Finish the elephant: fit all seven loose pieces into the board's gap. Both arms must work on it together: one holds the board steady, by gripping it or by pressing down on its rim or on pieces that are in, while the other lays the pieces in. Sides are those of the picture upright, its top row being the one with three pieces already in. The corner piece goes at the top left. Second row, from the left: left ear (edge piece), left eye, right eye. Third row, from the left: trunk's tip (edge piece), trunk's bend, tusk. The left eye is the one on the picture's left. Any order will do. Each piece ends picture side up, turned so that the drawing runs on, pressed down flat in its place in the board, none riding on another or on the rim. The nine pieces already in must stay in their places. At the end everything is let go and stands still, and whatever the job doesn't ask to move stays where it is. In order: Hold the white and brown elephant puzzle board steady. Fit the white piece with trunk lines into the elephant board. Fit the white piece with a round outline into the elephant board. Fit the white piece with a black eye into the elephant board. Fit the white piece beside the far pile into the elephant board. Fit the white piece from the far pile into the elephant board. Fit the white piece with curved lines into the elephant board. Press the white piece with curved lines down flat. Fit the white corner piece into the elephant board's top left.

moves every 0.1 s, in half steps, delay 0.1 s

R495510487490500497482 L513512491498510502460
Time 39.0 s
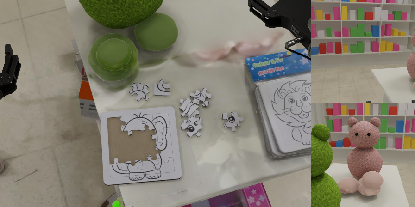C567 R541666369461529587591498541063e583681263 L433662336488526596599497513062e452681223

R492518473482502494482 L526522482498522502460
R482528452471504487489 L541542468496538504460e423486421
R476542433459504484500e506454583 L554560455493552505471e406472407
R469540427455500482500e505438597 L545570446489554509483
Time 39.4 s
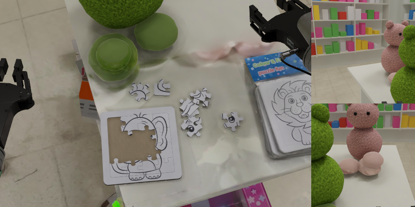C567 R538672361465547581592501539045e580678270 L444667332511527596599500488010e444679214

R484538432456502478500 L547568448489552505500
R476538432456502480500 L555566451489554505500
R472540429455502482500e456438560 L559566451490554503500
R472540429455504482500e461440549 L565560452490556503500
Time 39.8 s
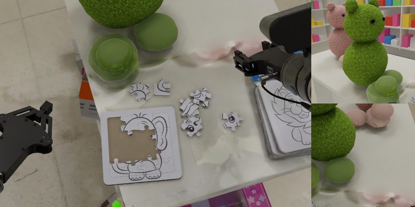C567 R534683346475576560593502536045e576666286 L456680321547534582586504449000e431673207

R476542430456502480500 L567560452490558503500
R475542427454502482500 L567558454491558505500
R482542430455502482500 L567558454491558505500
R480540432455502482500 L569556452491558505500
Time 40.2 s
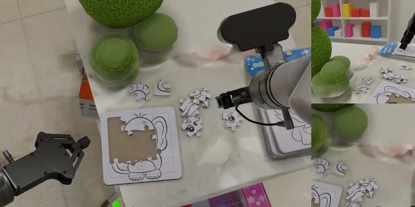C567 R529693330488594531595502532045e570654295 L471694311575540553557504418000e427667218

R479544428454504482500 L569556454489558505500
R481532444465502487500 L551538467492542503500
R486522460477500492500e489474509 L536520481494526499500
R492510483490500495500e505478511 L519510490498514500500
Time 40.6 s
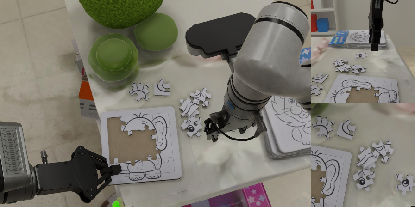C567 R525701317499600503595500530045e563648297 L482704303586545522525501403000e427661235

L508504497
hold
hold
hold
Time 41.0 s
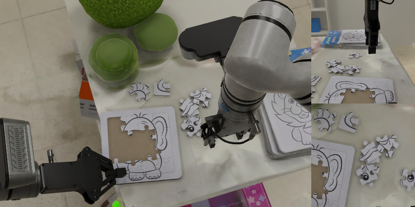C567 R525701316500600501595500530045e564646298 L483704302587545519521500402000e429660237

R495502514500512502500 L502502498500488500500
R489506529502522502500 L502502500500478500500
R479512556504540502500 L500506498502460500500
R469518573504552502500e475462508 L500508500502446500500
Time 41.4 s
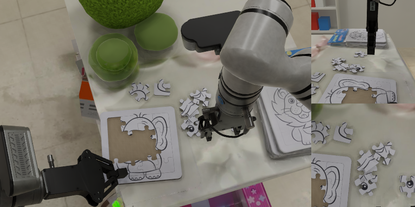C567 R523702321499600502598500517045e562644298 L484705302584546529533499406000e429665228

R467514577506556503500e461450504 L498506496504440500500
R466506581506556501500 L500504496504440498500
R474508560504540500500 L502502496504440498500
R481510536504526500500 L500502498502440498500
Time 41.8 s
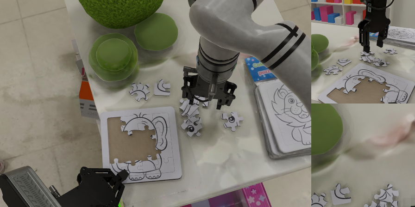C567 R517706337500600505598501478045e555636298 L484707302564546561569500428000e440677201

R491510515502512500500 L500496500502456498500
R494502501 L498494502502470498500
R498500498 L498502502502484500500e507492469
L498506502502494498500e474486477
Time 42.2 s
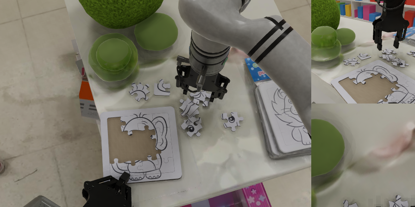C567 R515707340500600507596502470045e551632297 L484707302546545577586500449000e456681188

L488512499
L494512497
L500508498
L498506500e476490494
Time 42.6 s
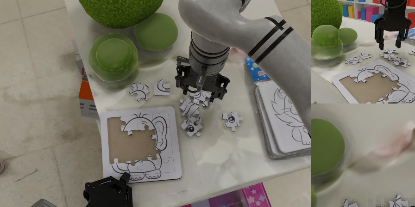C567 R515707340500600507596502470045e551632297 L484709302544545578587500450000e453680185

L498504500e474490496
L494504499
L496504500
L498504498
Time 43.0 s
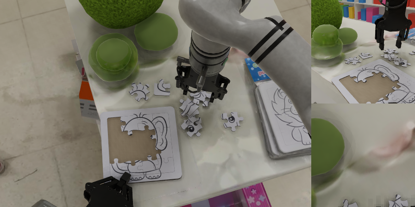C567 R515707340500600506596502470045e551632297 L484709302545544578587500450000e451679184

L498504498
L498504498
L498504500
L498502500
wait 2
R500508500
R500518500
R500516500
R502512500
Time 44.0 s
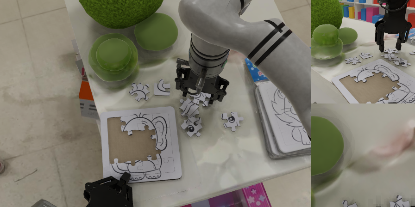C567 R515709339500600506595502470045e551633297 L484709302545544578587500450000e450678184

R502508502 Le482494498
R500506502 Le480492498
hold
hold
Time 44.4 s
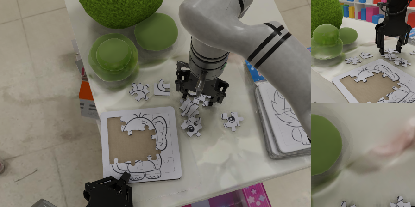C567 R515710339500600506595502470045e551634297 L484709302544545578587500450000e449678184

R500500502500500500481
R502500502500500500481
R500500502500500502489
R498500502500500502493
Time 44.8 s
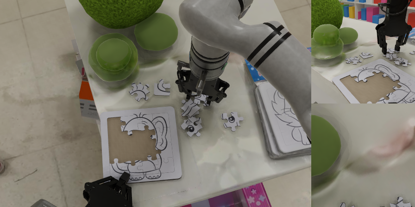C567 R515710340500600506595502470034e551634297 L484709302544545578587500451000e448678184

R502500502500500500493
R500500500500500500493
R500496500
R500490500
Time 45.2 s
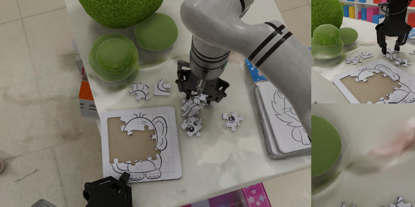C567 R515710340499600506595502470034e551634297 L484709302544545578587500451000e448678184

R500484500
R498482500
R496488500
R496494500 Le490496499
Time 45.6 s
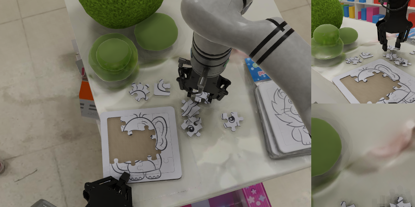C567 R516708340500600506595502470034e551633298 L484709302544545578587500451000e448678184

Le490496499
hold
hold
hold
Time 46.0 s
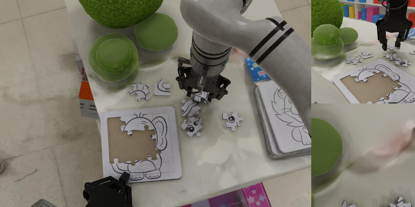C567 R515708340500600506595502470034e551633297 L484709302544545578587500451000e447677184

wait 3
R489492489502516500490
R480482476502532500490
R460490456502552500504
R447498443502574500500
R438502432502576500490
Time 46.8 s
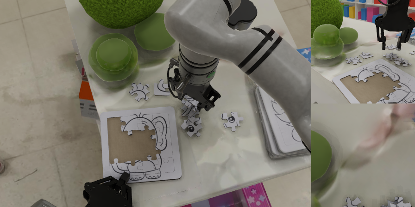C567 R510705334501600507579503438034e547634295 L484709302544545578587500451000e447677184

R440502434504576498490
R440504434504576498504
R440504432502576498500
R454510450502554498490
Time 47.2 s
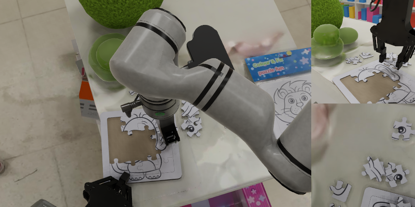C567 R498706320506600507527505404033e537633288 L484709302544545578587500451000e447677184

R469516469502532498490
R487516487500516500504
R494510495
R500508500500500500490
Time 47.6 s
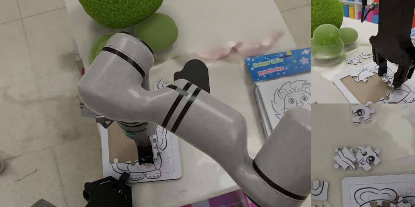C567 R492708314508600506506506400033e530629283 L484709302544545578587500451000e447677184

R500506500
R500502500502500500504
hold
R504504500500498498490e498496498
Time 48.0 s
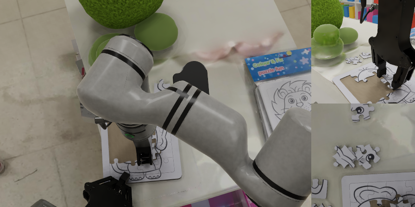C567 R492708314507600507506506400033e530630283 L484709302544545578587500451000e447677184

R504504502e494492495
R498498502500500500504
hold
R498498500500500500490
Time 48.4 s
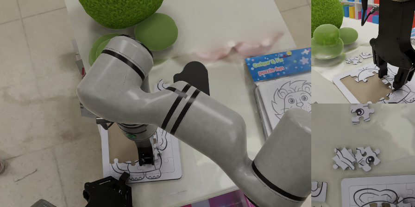C567 R492709314508599506506506400033e530630282 L484709302544545578587500451000e447677184

R500500500
R500500502500500500504
hold
R500500500500500500490
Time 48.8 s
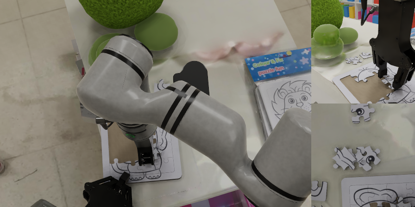C567 R492709315508599506506506400033e529629282 L484709302544545578587500451000e447677184

hold
R500500500500500500504
R502502500
R502502500500500500490
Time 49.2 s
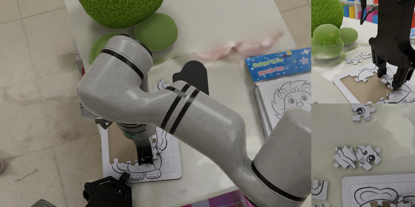C567 R492708315508599506506506400033e529629282 L484709302544545578587500451000e447677184

R502504500500498500490
R500504500500496500504
hold
R500502500500498500490
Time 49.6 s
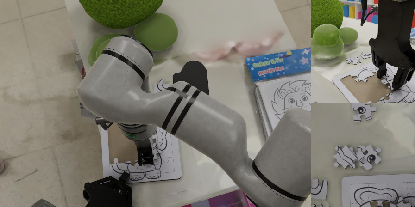C567 R492709315508599506507506400033e530630283 L484709302544545578587500451000e447677184

hold
R500502500500500500504
hold
R500500500500500500490
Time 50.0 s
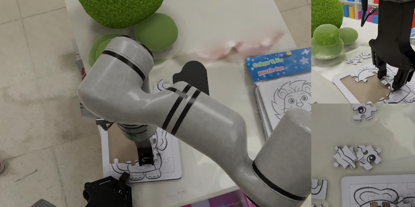C567 R492709314508599506508506400033e530630283 L484709302544545578587500451000e447677184

hold
R500498502500500500504
hold
R498498502500500500490
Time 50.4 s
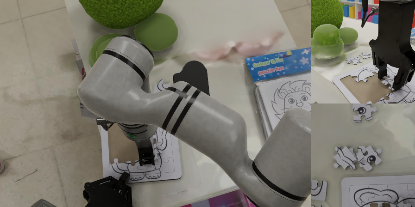C567 R492709315508599506508506400033e530630282 L484709302544545578587500451000e447677184

hold
R498498500500500500504
hold
R500500498500500500490
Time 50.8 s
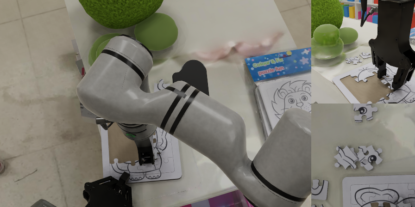C567 R492709315508599506508506400033e529629282 L484709302544545578587500451000e447677184

R498500500
R500502500500500500504
R498500500
R502502498500500500490
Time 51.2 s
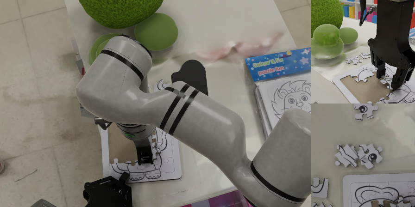C567 R491709315508599507508506401033e529629282 L484709302544545578587500451000e447677184

R504502498
R502502500500500500504
hold
R502502500500500500490e498496498
